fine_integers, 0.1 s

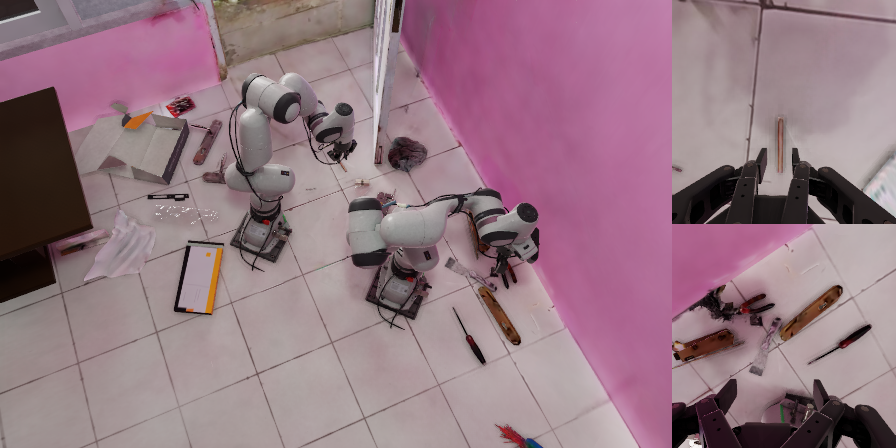R 63 -593 314, -1 0 -100, -98 -21 1, 89. L 387 134 49, 0 1 -100, 81 -59 0, 33. Camera -909 -379 2214, 41 17 -90, 39 -92 1
6282,-59301,31372,24425,-19671,-91,8920,38692,13384,4897,-27976,-14170,-68,3348

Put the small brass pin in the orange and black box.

6317,-59249,31315,24437,-19655,-83,8920,38741,13072,3904,-27982,-14158,-51,3388
